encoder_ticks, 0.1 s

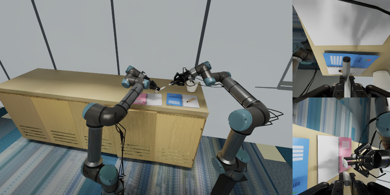R joints 97 -90 78 -108 -40 36, 506 -74 180, 24 80 -55, 12 54 84, 15. L joints 58 -72 63 -106 -143 60, 529 41 119, -22 -81 -55, 97 -26 0, 12. Camera -566 325 719, 84 -13 -52, -15 -99 1
3151,1019,2931,821,1593,2458,15,2704,1233,2766,841,419,2732,12

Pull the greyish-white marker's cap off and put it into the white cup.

3120,1060,2847,886,1430,2310,0,2704,1233,2766,841,419,2732,0
